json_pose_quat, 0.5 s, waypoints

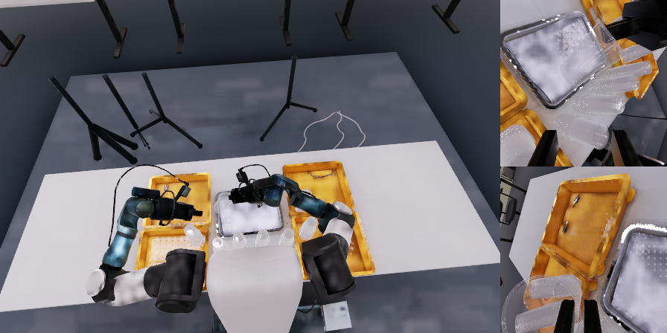R 359 68 256, 23 74 -64, 32 -67 -66, 8. L 285 225 297, 11 -71 -69, -49 -65 59, 48. Camera -145 6 1334, 52 -2 -85, -9 -100 -2
{"right": {"position": [0.359, 0.068, 0.256], "rotation": [0.390, -0.899, -0.105, -0.172], "gripper": 0.008}, "left": {"position": [0.285, 0.225, 0.297], "rotation": [0.364, 0.895, -0.211, 0.150], "gripper": 0.048}}

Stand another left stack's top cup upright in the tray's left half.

{"right": {"position": [0.354, 0.073, 0.246], "rotation": [0.272, -0.928, -0.162, -0.194], "gripper": 0.005}, "left": {"position": [0.262, 0.236, 0.286], "rotation": [0.269, 0.879, -0.348, 0.184]}}
